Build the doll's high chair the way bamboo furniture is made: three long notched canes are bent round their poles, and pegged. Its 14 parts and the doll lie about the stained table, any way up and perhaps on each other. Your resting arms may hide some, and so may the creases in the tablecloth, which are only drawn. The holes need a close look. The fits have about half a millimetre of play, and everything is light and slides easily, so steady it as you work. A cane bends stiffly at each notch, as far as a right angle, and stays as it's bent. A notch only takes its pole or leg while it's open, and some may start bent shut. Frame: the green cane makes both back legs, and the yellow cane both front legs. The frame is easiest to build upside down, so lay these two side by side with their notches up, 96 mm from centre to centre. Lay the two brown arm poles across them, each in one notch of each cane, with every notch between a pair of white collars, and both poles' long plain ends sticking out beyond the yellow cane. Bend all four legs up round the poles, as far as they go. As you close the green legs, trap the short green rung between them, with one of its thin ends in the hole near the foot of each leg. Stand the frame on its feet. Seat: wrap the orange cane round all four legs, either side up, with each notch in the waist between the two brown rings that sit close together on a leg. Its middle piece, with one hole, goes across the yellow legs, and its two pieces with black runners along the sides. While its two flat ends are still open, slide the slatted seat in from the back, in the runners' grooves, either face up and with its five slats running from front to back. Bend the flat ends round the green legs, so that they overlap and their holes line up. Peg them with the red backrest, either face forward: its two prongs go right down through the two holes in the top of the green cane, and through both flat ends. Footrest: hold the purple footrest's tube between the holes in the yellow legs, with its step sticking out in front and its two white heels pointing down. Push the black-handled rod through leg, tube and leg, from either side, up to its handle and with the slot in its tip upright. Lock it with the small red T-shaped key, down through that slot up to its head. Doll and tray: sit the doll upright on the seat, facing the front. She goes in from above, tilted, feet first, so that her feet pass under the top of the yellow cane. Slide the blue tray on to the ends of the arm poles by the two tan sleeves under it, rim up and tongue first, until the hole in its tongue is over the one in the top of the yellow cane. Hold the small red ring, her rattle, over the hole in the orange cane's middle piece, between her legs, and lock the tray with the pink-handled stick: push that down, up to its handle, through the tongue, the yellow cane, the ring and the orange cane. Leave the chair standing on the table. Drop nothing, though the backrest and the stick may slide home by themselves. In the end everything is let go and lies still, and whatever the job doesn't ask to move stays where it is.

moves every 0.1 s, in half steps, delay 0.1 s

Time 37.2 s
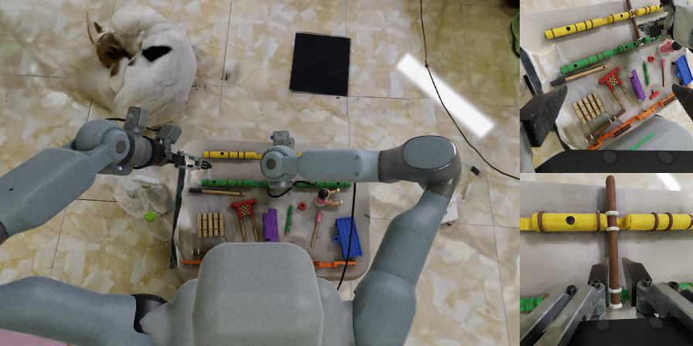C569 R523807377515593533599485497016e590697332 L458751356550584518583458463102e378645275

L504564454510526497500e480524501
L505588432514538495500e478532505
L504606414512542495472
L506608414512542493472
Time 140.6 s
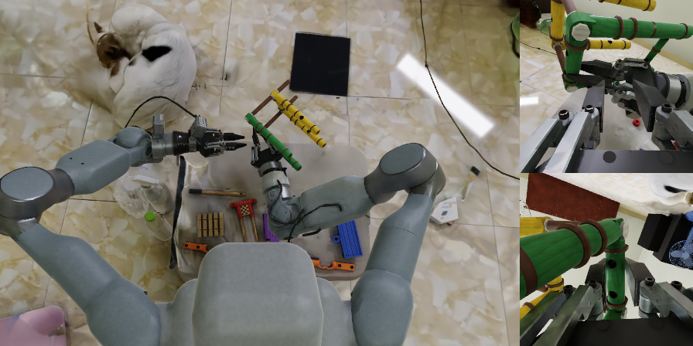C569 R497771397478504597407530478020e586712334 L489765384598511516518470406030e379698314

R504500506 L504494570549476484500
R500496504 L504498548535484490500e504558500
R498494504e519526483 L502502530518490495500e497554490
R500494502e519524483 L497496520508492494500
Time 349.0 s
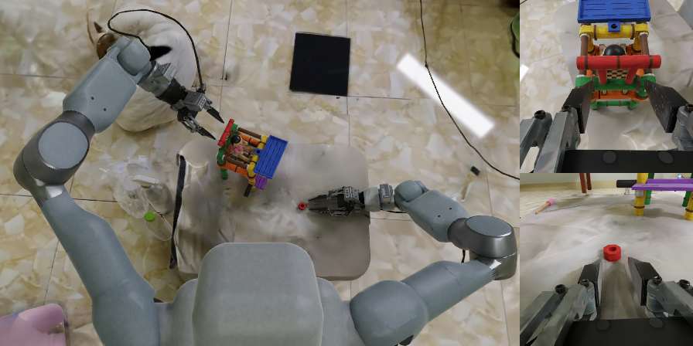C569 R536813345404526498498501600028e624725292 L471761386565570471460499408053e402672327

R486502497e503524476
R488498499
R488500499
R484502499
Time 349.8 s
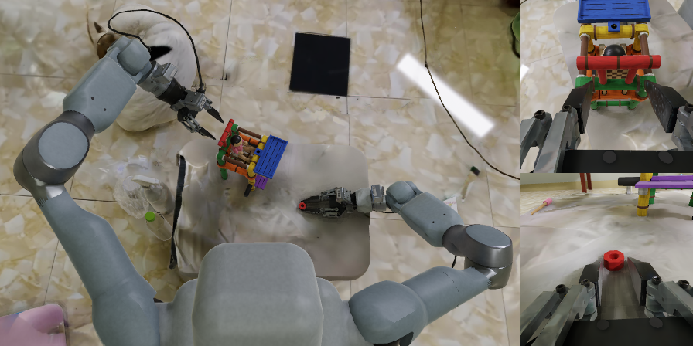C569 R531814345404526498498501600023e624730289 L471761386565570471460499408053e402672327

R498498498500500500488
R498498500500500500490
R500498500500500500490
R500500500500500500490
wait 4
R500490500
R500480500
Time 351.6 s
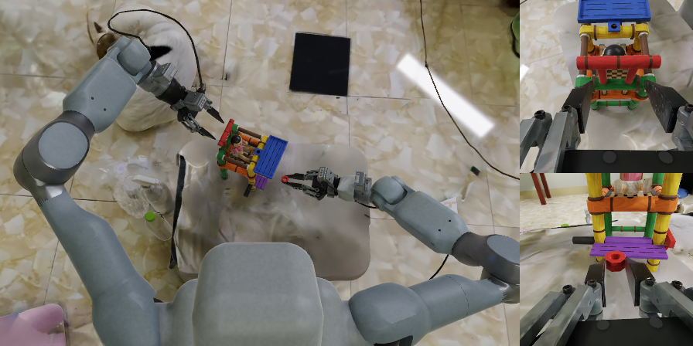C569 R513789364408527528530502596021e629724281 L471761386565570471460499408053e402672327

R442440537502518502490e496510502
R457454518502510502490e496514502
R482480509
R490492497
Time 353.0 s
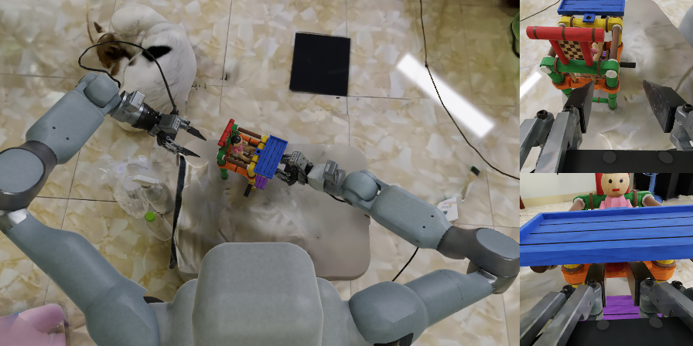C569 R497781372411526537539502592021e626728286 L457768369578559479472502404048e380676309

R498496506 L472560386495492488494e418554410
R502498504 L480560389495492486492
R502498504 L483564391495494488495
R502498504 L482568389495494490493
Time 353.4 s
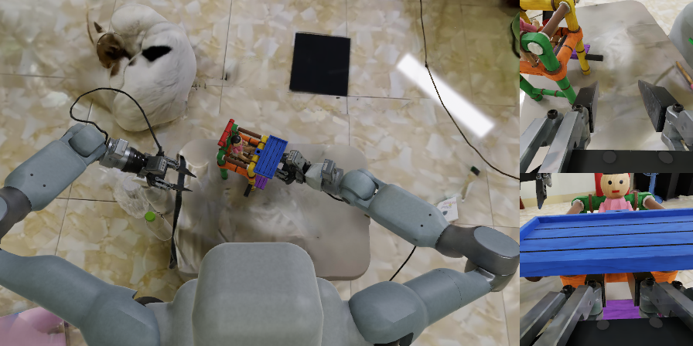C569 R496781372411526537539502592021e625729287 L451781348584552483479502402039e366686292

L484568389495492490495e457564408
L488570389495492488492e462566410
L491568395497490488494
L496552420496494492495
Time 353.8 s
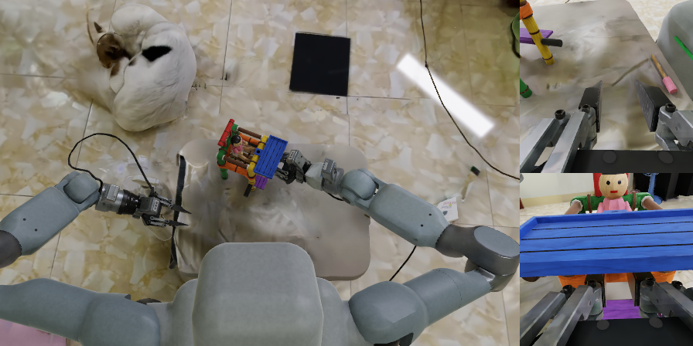C569 R496781373411526537539501592021e625729287 L447795326588545488485502401031e359695277

L499536442496496494500
L502522468
L499516476496498498500
L502520470498498496500e497516486
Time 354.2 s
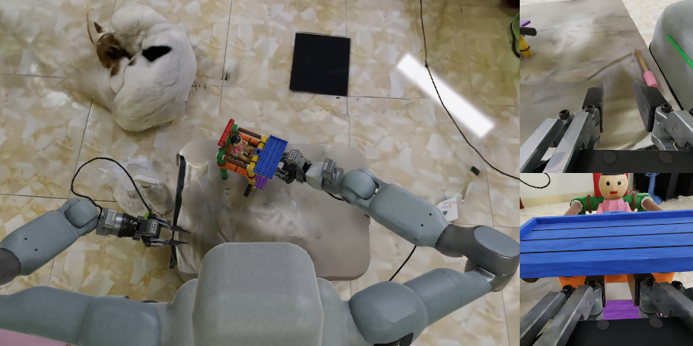C569 R496781373411526537539501592021e625729287 L447800318590542489487501401029e358699273

L500532458498496494500e497520484
L509552436495492490500
L518568421495488486500
L523556433493490488500
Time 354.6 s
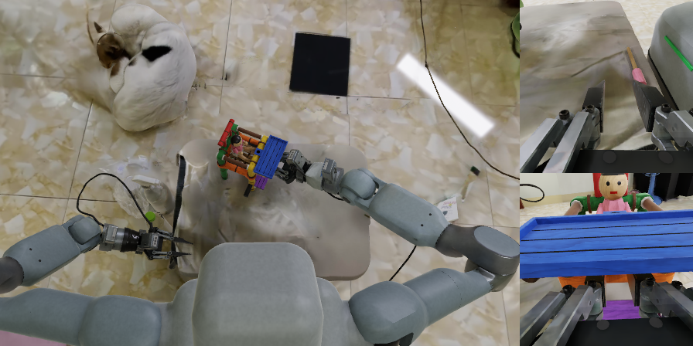C569 R496781373411526537539501592021e625729287 L450809308593536492491500400029e357704270

L526540459497486486500e499572438
L517530471499490490500e500552452
L507522480498492494500e500532466
L499514486498494498500e499514480
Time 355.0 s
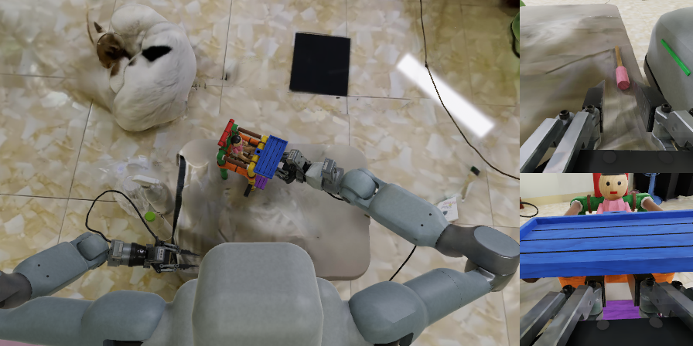C569 R496781373411526537539501592021e625729287 L453813304595531496496499400029e357712264

L496506494
hold
hold
hold
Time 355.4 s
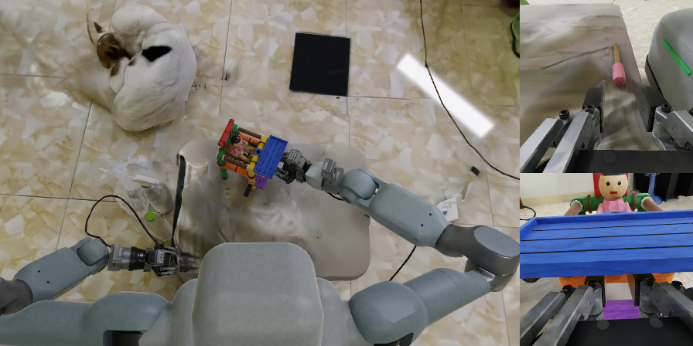C569 R496781373411526537539501592021e625729287 L453813303595531497497499400029e357714262

hold
L512506497500502500492
L520510497500502498492
L524508497500500498495
L518508497
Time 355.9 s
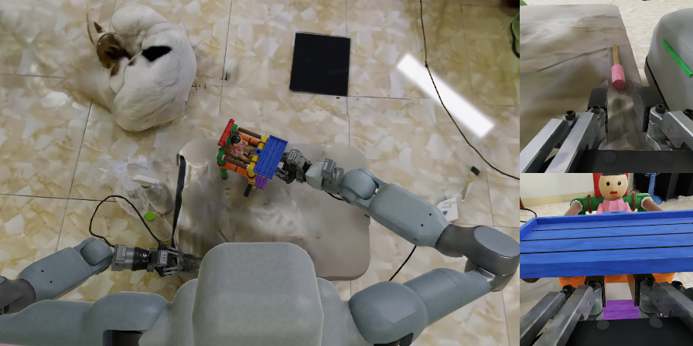C569 R496781373411526537539501592021e625729287 L456815303595530497497499400022e358716262

L510504497e501512490
L512502497e503514490
L512504499
L516504501
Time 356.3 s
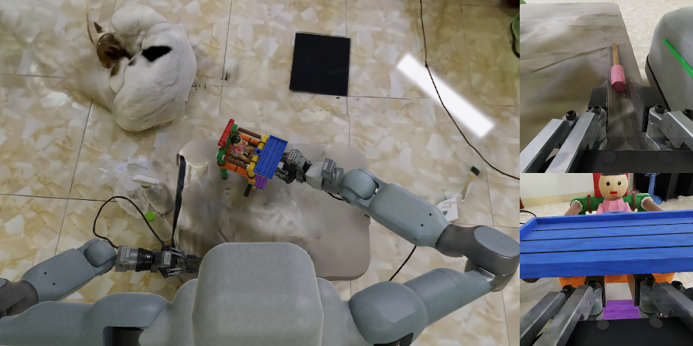C569 R496781373411526537539501592021e625729287 L458816302595530497497499400022e358717262

L516504499
L512502499
L508500498500500500485
L504500500500500500485
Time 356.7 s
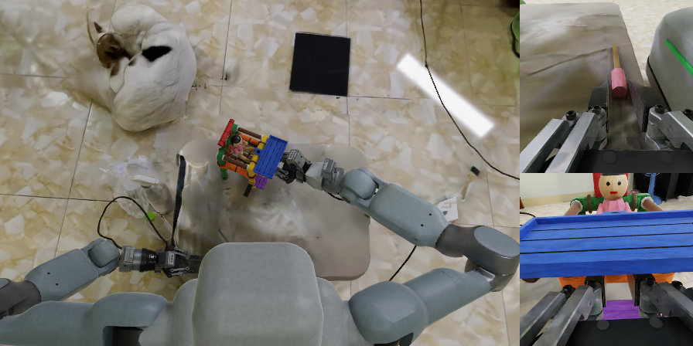C569 R496781373411526537539501592021e625729287 L460816302595530497497499400016e358719262

L502500500500500500490
L502500500500500500494
L502500500500500500494
L502500500500500500494
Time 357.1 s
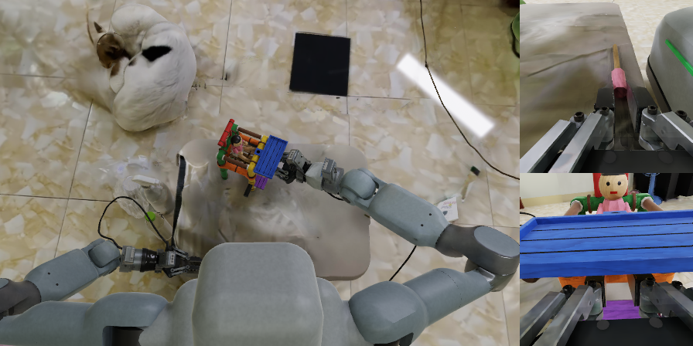C569 R496781373411526537539501592021e625729287 L460816302595530497497499400013e358718262

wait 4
L500492500
L500482500
L500462506502502502490
L503444510502504504490
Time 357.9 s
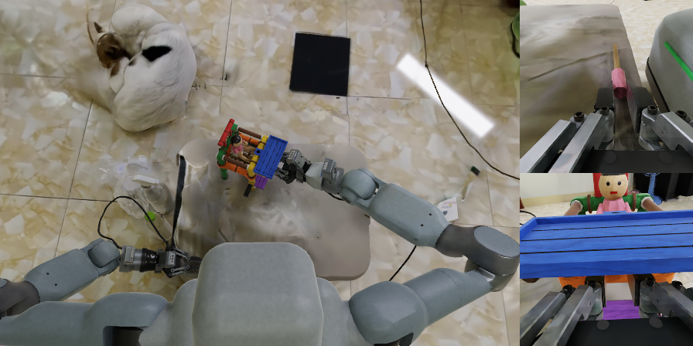C569 R496781373411526537539501592021e625729287 L460813302595531496496499400013e358715261

L517438529509508512490
L528442541517514521490
L539426554523520525490
L541418556523522527490
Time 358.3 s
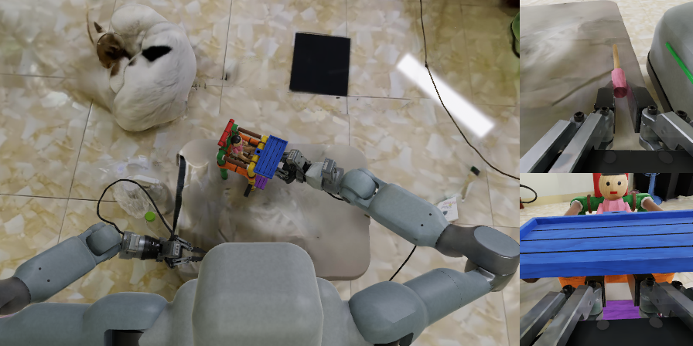C569 R496781373411526537539501592021e625729287 L464802309588546491486506401013e357709261

L547406560525522529490
L551402559527522529490
L557392559529526529490
L555392561528526533490
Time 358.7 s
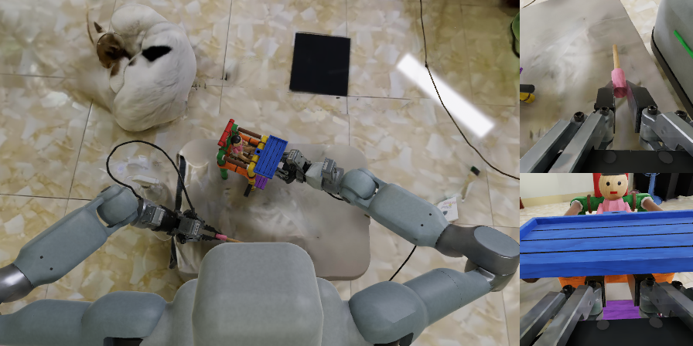C569 R496781373411526537539501592021e625729287 L473785320572568486468514406013e359714269

L557388567530526532490e549584631
L557388565528526531490e570558662
L557390569528524533490
L552396575530526536490
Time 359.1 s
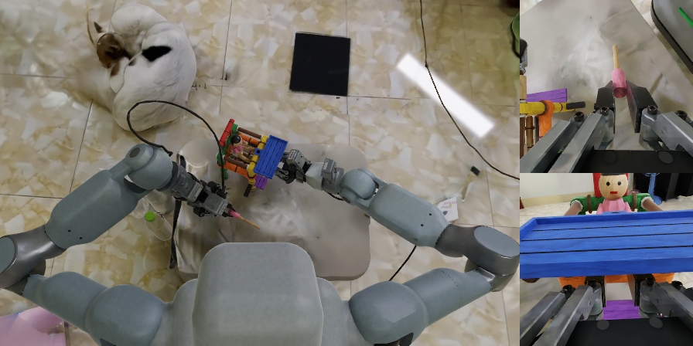C569 R496781373411526537539501592021e625729287 L483764333549587489447520418013e371718296

L548406577528526535490
L536416582528524541490e587280611
L526432583526520539490e592294573
L520444587526518537490
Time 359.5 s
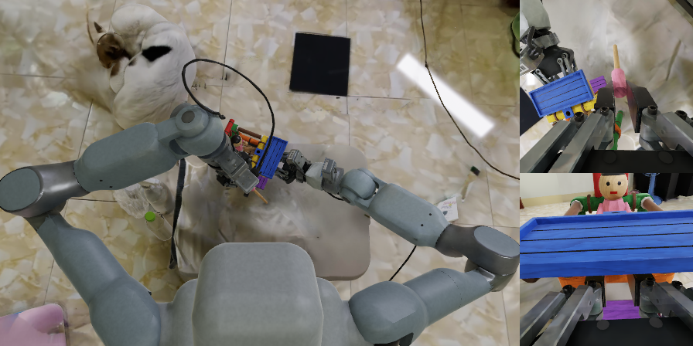C569 R496781373411526537539501592021e625729287 L493747347524597499427518434013e390690322

L515460591524520537490
L515466595526522537490e612366512
L507482602526518537490
L503494606526518537490
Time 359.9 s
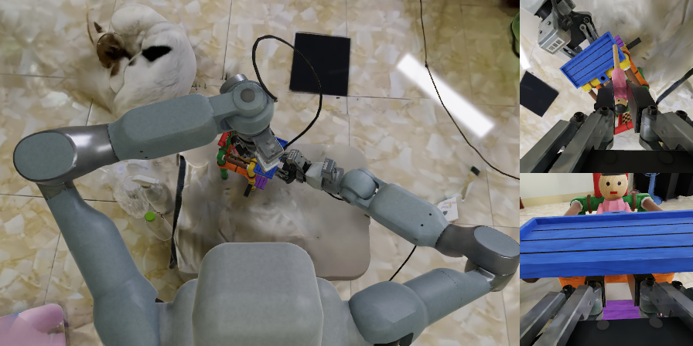C569 R496781373411526537539501592021e625729287 L497740366499599516414507450013e410665328

L498516570515512525490e570454502
L494526538505504510490e538468494
L489516517
L494504506
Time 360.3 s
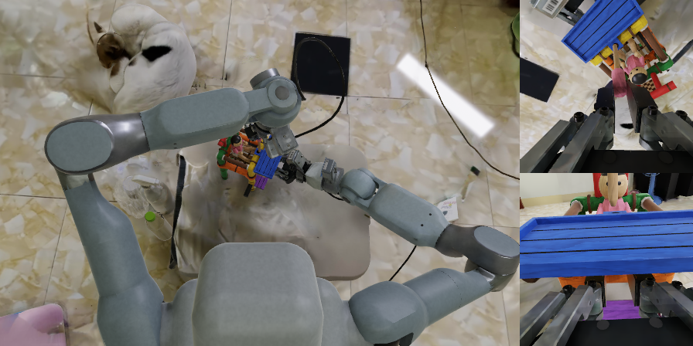C569 R496781373411526537539501592021e625729287 L497744375489597523410500456013e421657328

L498496502
hold
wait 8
Le515466483
Le519456477
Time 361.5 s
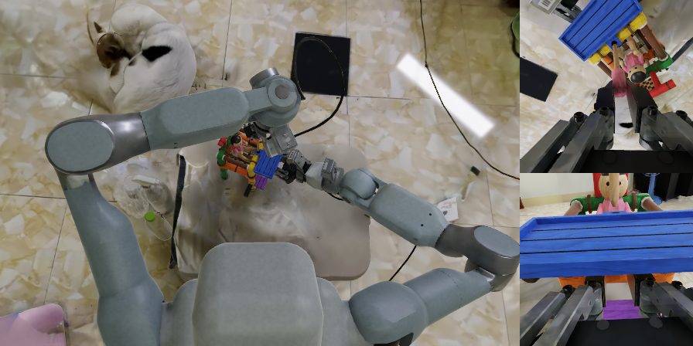C569 R496781373411526537539501592021e625729287 L498744375490597522410501456013e422655327

L496496506
hold
L502502500502500502490e517474485
Le521468481
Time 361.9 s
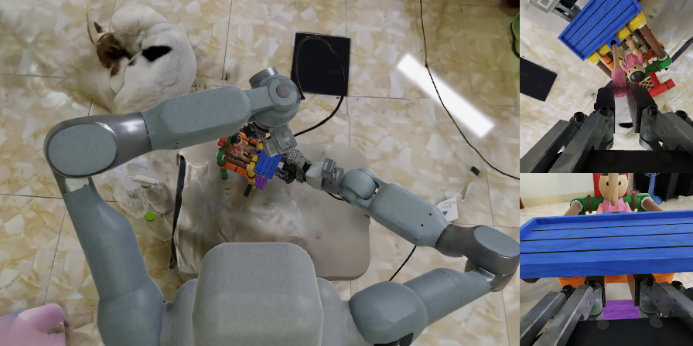C569 R496781373411526537539501592021e625729287 L498744375489597523411500455013e424650325

L498498502
hold
hold
Le511482487
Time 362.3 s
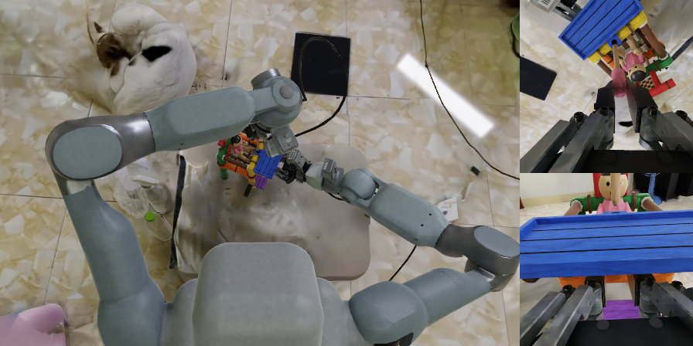C569 R496781373411526537539501592021e625729287 L497744376488596524411500455013e427646322

Le513478485
L496498502
hold
hold
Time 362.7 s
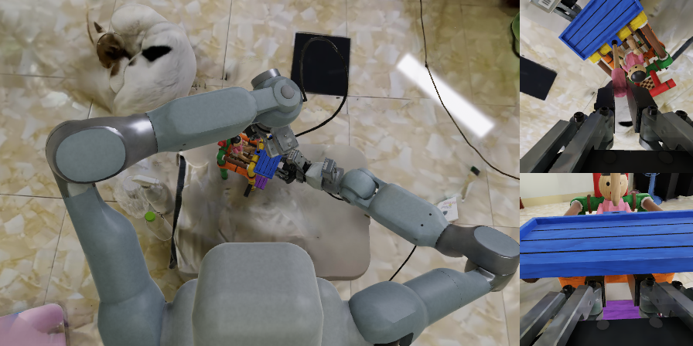C569 R496781373411526537539501592021e625729287 L497744376488596524411500455013e428644321

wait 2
L500506498
L500512500
L498510500
L498512500
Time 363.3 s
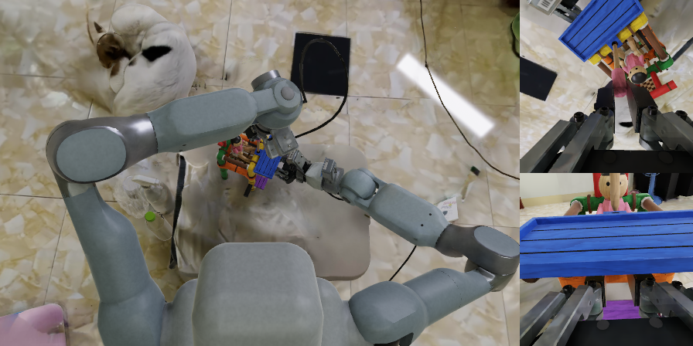C569 R496781373411526537539501592021e625729287 L497745376488596524410500456013e428645321

L500514500
L498512500
L498506500
Le504494496
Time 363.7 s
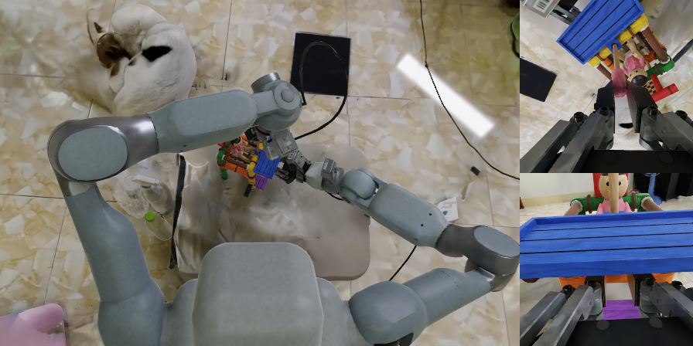C569 R496781373411526537539501592021e625729287 L497746375488596524410500456013e428645322

Le504494496
hold
hold
L500508500
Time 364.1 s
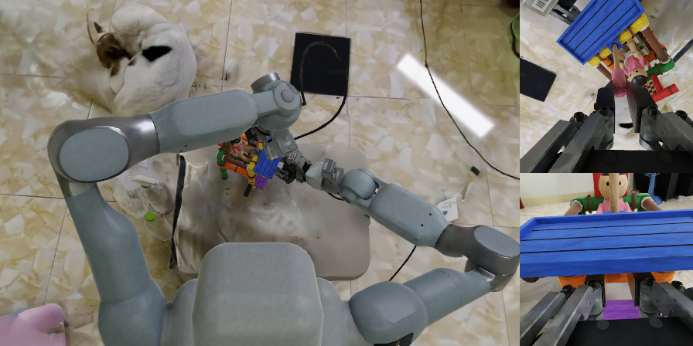C569 R496781373411526537539501592021e625729287 L497747376488596524411500455013e429644321

L500514500
L500514500
L500514500
L500516500
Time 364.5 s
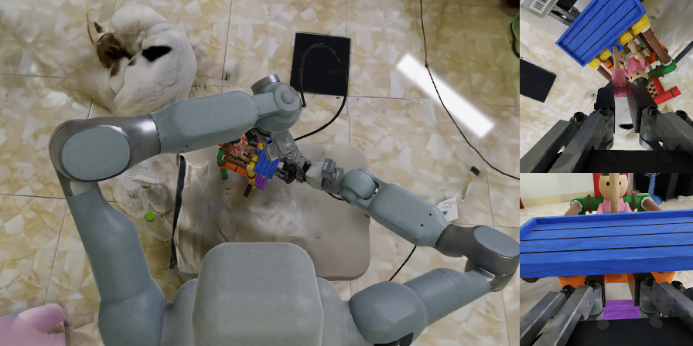C569 R496781373411526537539501592021e625729287 L497749376488596524410500455013e429645322

L498516500
L498516500
L500516500
L500514500
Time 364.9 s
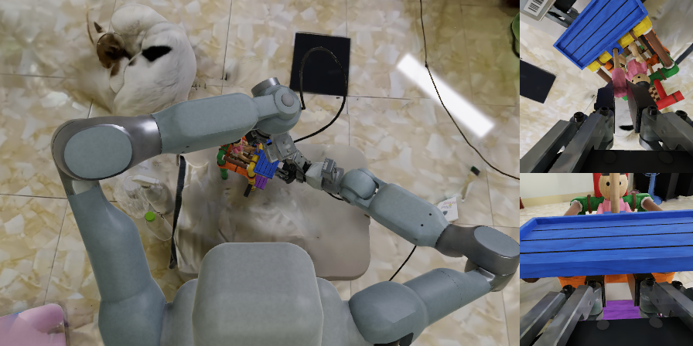C569 R496781373411526537539501592021e625729287 L497752376488596524410500455013e429646323

L500514500
L498516500
L498516500
L498516500
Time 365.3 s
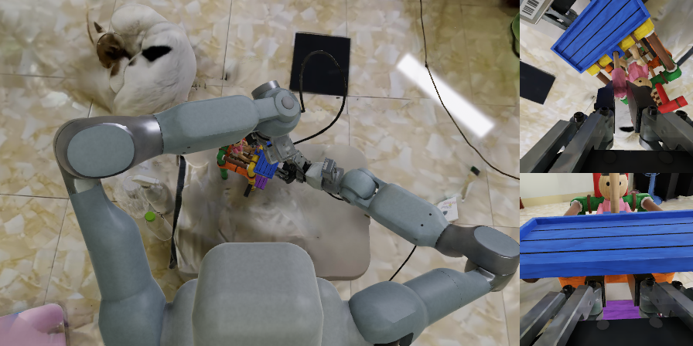C569 R496781373411526537539501592021e625729287 L497754376488596524410500455013e430647324

L500516500e493518512
L500514500e491518512
L502514498
L500514500
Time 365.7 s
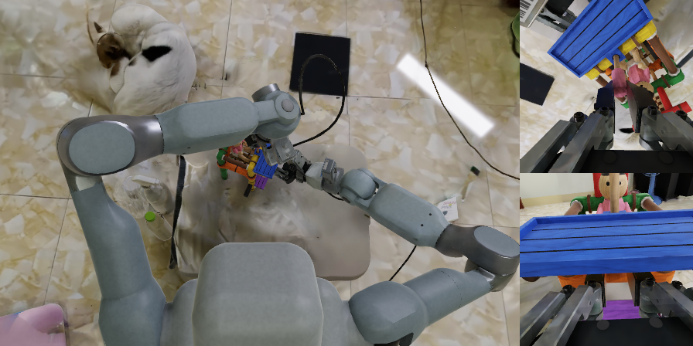C569 R496781373411526537539501592021e625729287 L497757376488596524410500455013e429649325

L500514500
L498514500
L500516500
L500516500
